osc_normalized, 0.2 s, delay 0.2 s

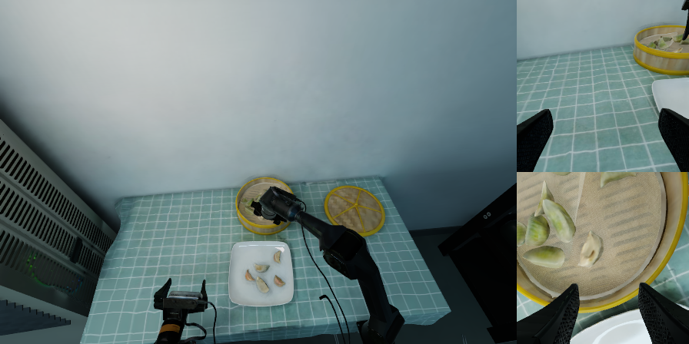R 408 -14 110, 29 0 -96, -51 -85 -16, 55. L 172 272 152, 94 -10 -34, -14 -99 -9, 99. Camera -87 51 953, 65 -4 -75, -10 -99 -3

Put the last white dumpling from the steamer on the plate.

[0.034, 0.003, -0.017, 0.017, 0.007, -0.017, -0.11, 0.000, 0.000, 0.000, 0.000, 0.000, 0.000, -1.00]
